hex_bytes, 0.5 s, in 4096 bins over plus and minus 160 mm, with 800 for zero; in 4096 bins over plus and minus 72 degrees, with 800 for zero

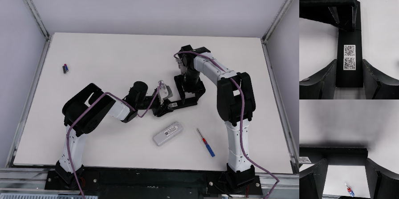R 175 918 518, -3 100 -3, 97 3 23, 62. L 88 927 489, 92 31 23, 24 0 -97, 40. Camera 945, 0 87 49, 100 0 0

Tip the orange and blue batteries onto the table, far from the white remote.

80581C68F8018028007048038138047EF8007FEBB5
